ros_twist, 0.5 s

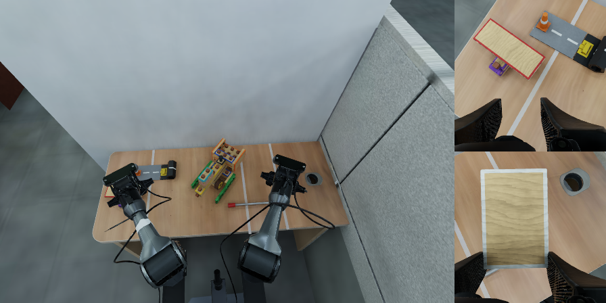R 233 -271 181, 35 -18 -92, -45 -89 0, 63. L 216 300 178, 33 22 -92, 55 -83 -1, 42. Camera -173 -37 1026, 56 -3 -83, -4 -100 0

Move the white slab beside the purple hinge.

right_twist: {linear: {x: 0.006, y: 0.187, z: 0.079}, angular: {x: -0.09, y: -0.21, z: 0.68}}
right_gripper: {position: 0.023}
left_twist: {linear: {x: -0.079, y: 0.116, z: 0.066}, angular: {x: 0.23, y: -0.06, z: -0.39}}
left_gripper: {position: 0.043}
